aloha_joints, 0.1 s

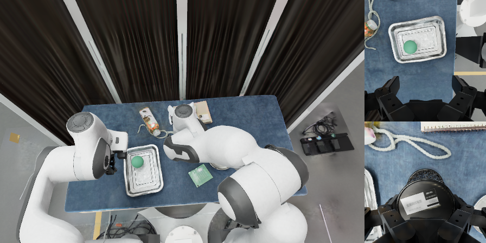R joints 17 15 8 -133 -2 148 -24, 470 -17 103, 0 2 -100, 11 -99 -2, 81. L joints 0 -41 1 -153 0 113 46, 335 254 319, 1 0 -100, -100 1 -1, 85. Camera 50 -4 1171, 45 -1 -89, -5 -100 -1
[0.000, -0.708, 0.012, -2.673, 0.007, 1.977, 0.800, 1.00, 0.303, 0.255, 0.148, -2.323, -0.036, 2.584, -0.416, 0.95]

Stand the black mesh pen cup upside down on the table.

[0.000, -0.708, 0.012, -2.673, 0.007, 1.977, 0.800, 1.00, 0.318, 0.281, 0.131, -2.305, -0.073, 2.579, -0.369, 0.48]
